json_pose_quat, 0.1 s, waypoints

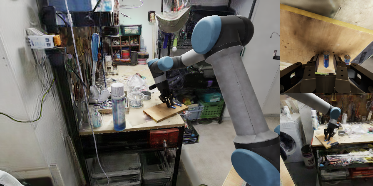R 569 -152 44, -50 -4 -86, 8 -100 0, 31. Camera 72 615 560, 64 -63 -44, -71 -71 -1
{"arm": {"position": [0.569, -0.152, 0.044], "rotation": [0.009, 0.965, 0.037, -0.260], "gripper": 0.031}}

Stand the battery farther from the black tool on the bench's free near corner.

{"arm": {"position": [0.570, -0.152, 0.043], "rotation": [0.008, 0.965, 0.032, -0.260], "gripper": 0.000}}
